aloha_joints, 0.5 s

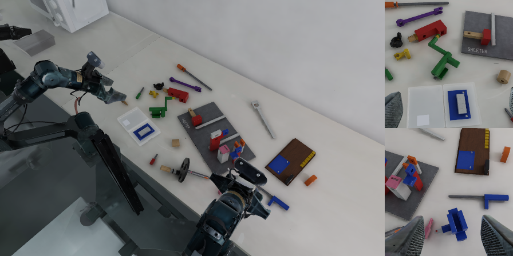R joints 6 26 -35 2 60 4, 150 -280 250, 72 9 -69, 7 -100 -6, 53. L joints -9 22 -38 -2 64 -3, 138 266 262, 71 -21 -68, -19 -98 10, 100. Camera -153 -356 907, 44 39 -81, 67 -75 0
[-0.153, 0.382, -0.663, -0.033, 1.111, -0.057, 1.00, 0.099, 0.449, -0.611, 0.040, 1.046, 0.078, 0.54]

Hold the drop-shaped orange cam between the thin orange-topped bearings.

[-0.153, 0.382, -0.663, -0.033, 1.111, -0.057, 1.00, -0.028, 0.705, -0.539, 0.049, 0.796, 0.018, 0.42]
